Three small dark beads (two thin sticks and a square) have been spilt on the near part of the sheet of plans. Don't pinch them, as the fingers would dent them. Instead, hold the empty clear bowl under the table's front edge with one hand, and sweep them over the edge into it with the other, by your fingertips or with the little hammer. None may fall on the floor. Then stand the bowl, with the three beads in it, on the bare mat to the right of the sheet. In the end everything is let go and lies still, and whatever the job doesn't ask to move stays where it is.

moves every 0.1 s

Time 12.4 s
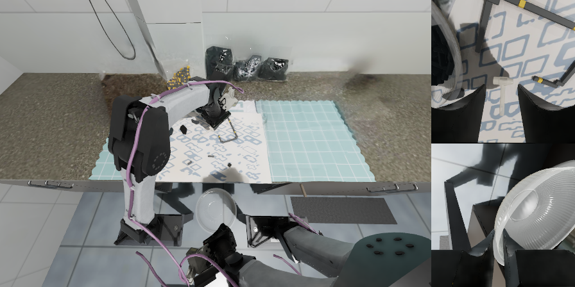C563 R503654234467588534471456585009 L494632341520595524563506423045

R506526514504501498492
R505515524504500498492
R505508532504500498492
R505503534504498497492
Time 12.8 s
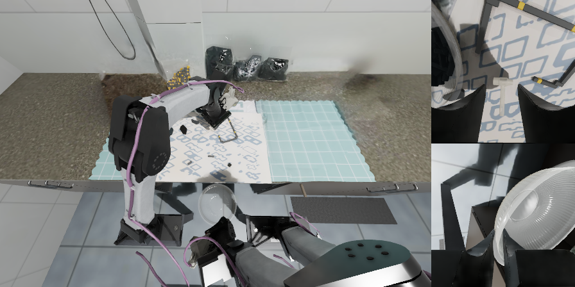C563 R504660241467587537475455586009 L494632341521595524563506422045

R504501531503496497492
R502499523502495497492
R501498516502495497492
R498497508501496499492
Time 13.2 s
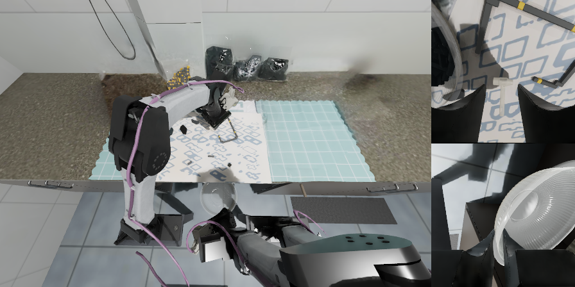C563 R505661248470588537472454584009 L494632341521595524563506422045

R497497504501497500492
R497497502
R497497501
R497497501
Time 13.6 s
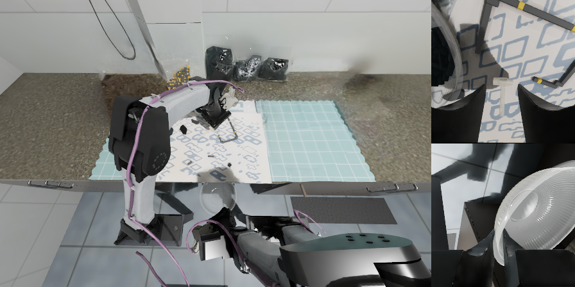C563 R505661248470588537470454584009 L494632341521595524563506422045

R497497501
R497497501
R498498501
R499498501
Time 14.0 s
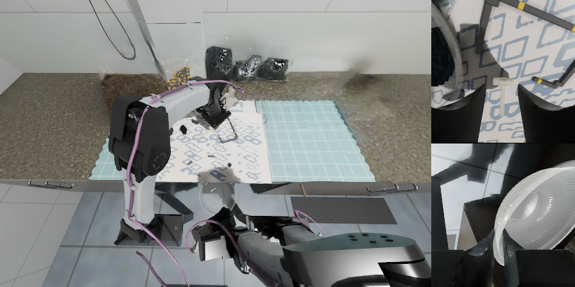C563 R505660248469587537470454584009 L494632341521595524563506422045

hold
hold
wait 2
L498504499499501501500
L497507499
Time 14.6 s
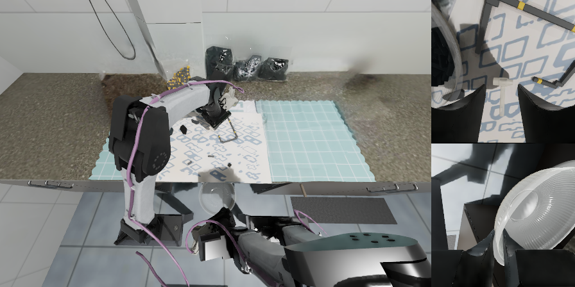C563 R504660248468587537471454584009 L494633341521595524563506422045

L496510498498501502500
L496508498498501502500
L495509497497501502500
L495509497497501502500
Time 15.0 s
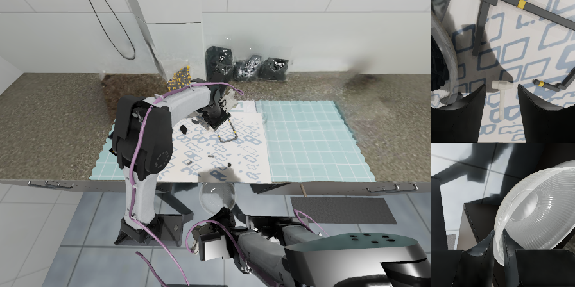C563 R505660248469587537470454584009 L494635341520595522562505422045

L496509497497501502500
L496508497
L496505497
L496502498
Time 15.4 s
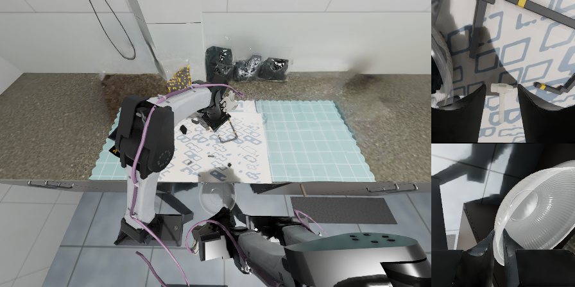C563 R505660249469587537471454584009 L494637341519596521562505422045

L497502498
L497502497
L497501497
L496501498
L497501498
L498501498
L499501498
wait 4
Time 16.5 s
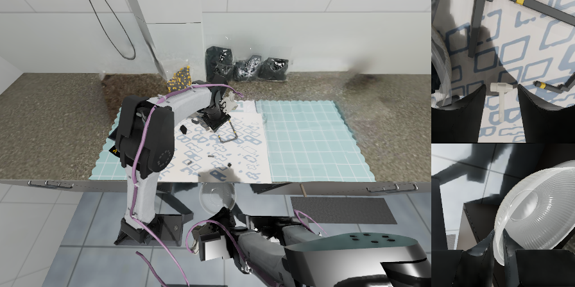C563 R505660249469587537471454584009 L494637341519596520561505421045

L499501499500500500478
L499501499500500500478
L499501499500500500488
L500501499500500500493
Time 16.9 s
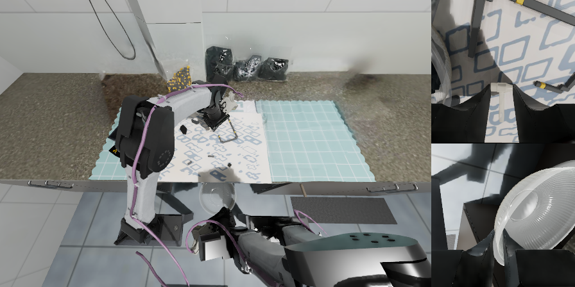C563 R505660249469587537471454584009 L494637341519596520561505421031

L500501499500500500493
L500501498499500500493
L499501499499500500475
hold
hold
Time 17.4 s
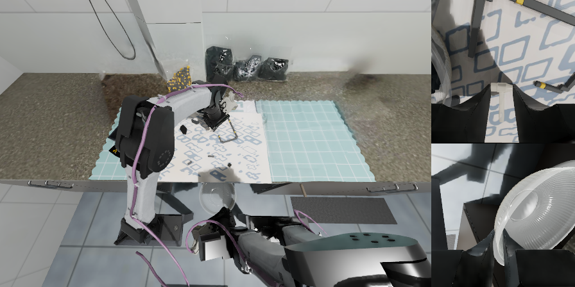C563 R504660249469587537471454584009 L494637340519596520561504421031

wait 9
L500498500
L500496500501499500490
L500487502503499498490
L499478502505499498490
L491471494505496497490
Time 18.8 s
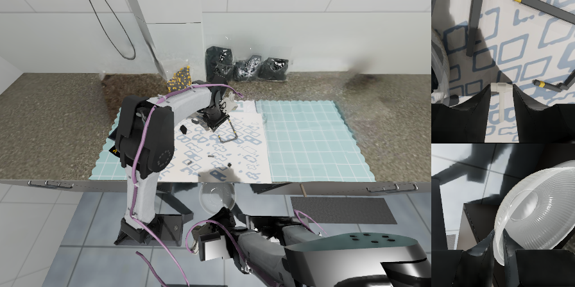C563 R504660249469587537471454584009 L493637339519596519561504421031

L483464486505493497490
L471465474504487497490
L462470465502482498490
L457481458499480499490
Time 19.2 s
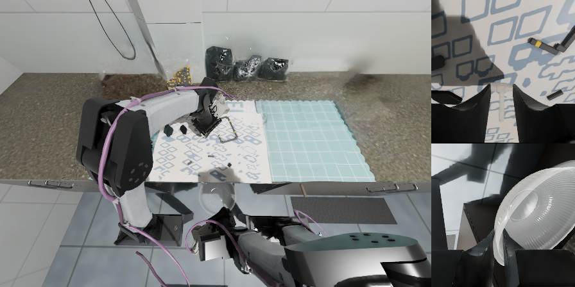C563 R504660249469587537471454584009 L483632326517597516569500428031

L456489456498479500490
L464496466500482500490
L473500476502485500490
L485503491506489499490
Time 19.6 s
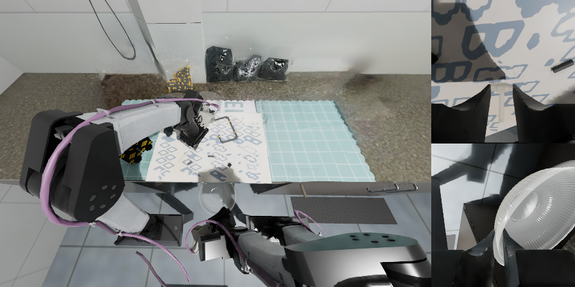C563 R504660249469587537471454584009 L471635313514598512580496440031

L491505498507493499490
L495501503508495498490
L496498505509497498490
L497498505508497499490
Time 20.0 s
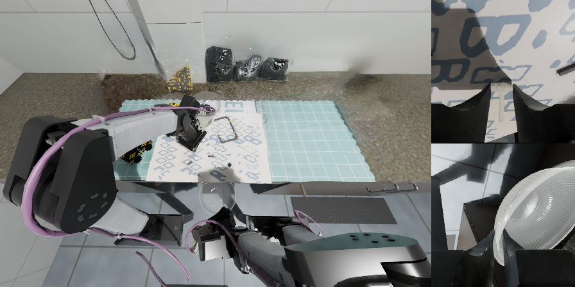C563 R504660249469587537471454584009 L470637312515597518582497443031

L497499504506498499490
L497499503504498500490
L497499503504498500490
L497499503503498500490
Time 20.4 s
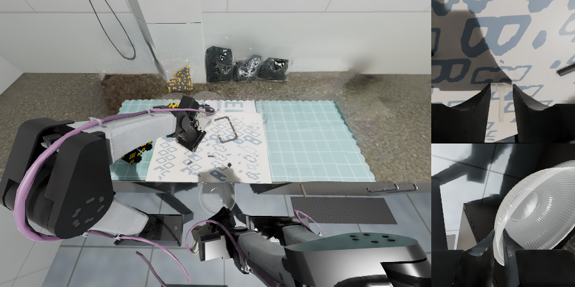C563 R504660249469587537471454584009 L470637312516597519582498443031

L497499503503498500490
L497499503503498500490
L497499502502498501490
L497499502
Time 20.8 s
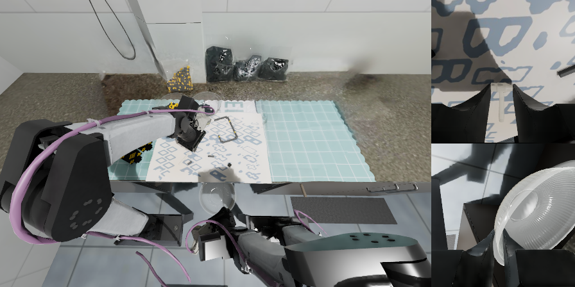C563 R504660249469587537471454584009 L470637313517596521582498443031

L498499502
L498499502
L498499501
L498499501
L498499501
L498499501
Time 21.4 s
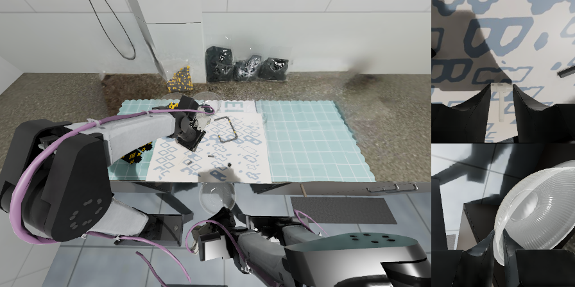C563 R504660249469587537471454584009 L470637313516596521583498444031

hold
L502499499502501500490
L506499496502502499490
L514499490503503498506
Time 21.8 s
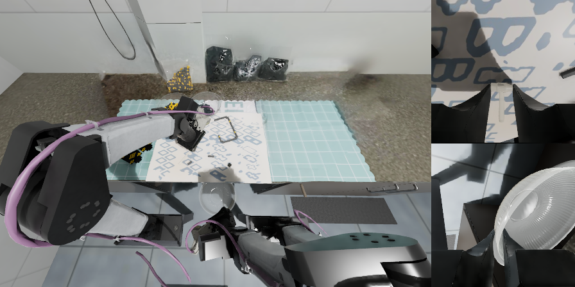C563 R504660249469587537471454584009 L470637313516596524583500444031

L521499485503505497500
L528499479502505496500
L532499476501505495500
L533499475500504496500
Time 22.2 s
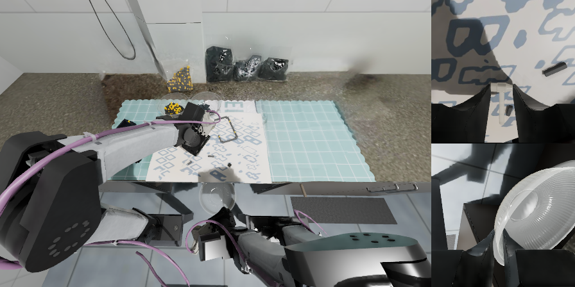C563 R504660249469587537471454584009 L476637308517594528580503440031

L533499475499503496500
L532499476499501496500
L532500475499499496500
L532500475498497496500
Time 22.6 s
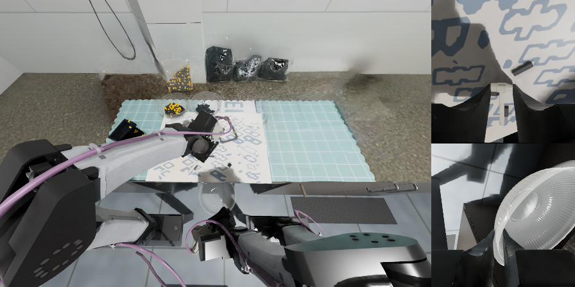C563 R504660249469587537471454584009 L484637302519594529579503439031

L532500475498496496500
L531500475498499496500
L530501475498501497500
L530500473498508497500
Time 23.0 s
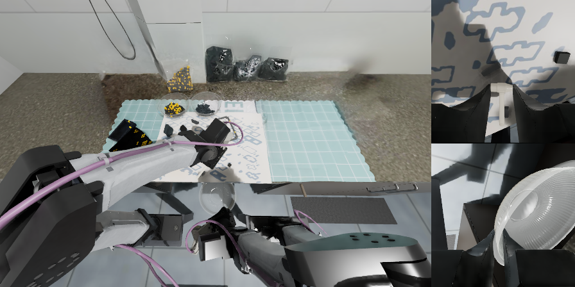C563 R504660249469587537471454584009 L493637296520593530579503439031

L531500472498514497500
L530500471498520497500
L529499469498525498500
L527499467497525498500
